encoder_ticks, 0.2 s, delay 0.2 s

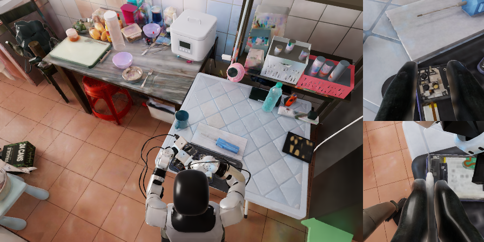R joints -63 -27 43 -13 90 64 -38, 271 51 98, 39 54 -75, 78 -62 -3, 7. L joints -49 20 -13 22 -5 29 -41, 400 4 76, 54 -72 -44, -80 -60 -1, 27. Camera -160 27 1158, 55 1 -83, -1 -100 -2
1327,1742,2533,1903,3072,2777,1620,7,1495,2277,1895,2301,1988,2383,1582,27

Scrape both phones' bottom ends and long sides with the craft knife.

1282,1794,2582,1991,3003,2776,1666,0,1504,2271,1893,2331,1991,2347,1585,26
